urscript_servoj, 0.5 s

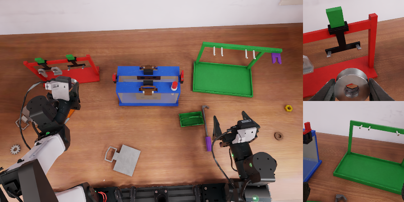R joints -3 1 0 -5 -9 -7, 243 -237 167, 99 9 -12, 11 -99 10, 91. L joints 18 87 28 38 24 15, 398 314 138, 94 -11 -33, -15 -99 -9, 33. Camera 72 27 797, 35 -1 -94, -4 -100 0
servoj([-0.0592, 0.0209, 0.0016, -0.0956, -0.1512, -0.1202]) # right
rq_move(0) # right
servoj([0.3087, 1.5192, 0.4948, 0.6564, 0.4224, 0.2572]) # left
rq_move(161) # left

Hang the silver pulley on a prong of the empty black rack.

servoj([0.3668, 1.8243, 0.5840, 1.0000, 0.4910, 0.1513]) # left
rq_move(255) # left
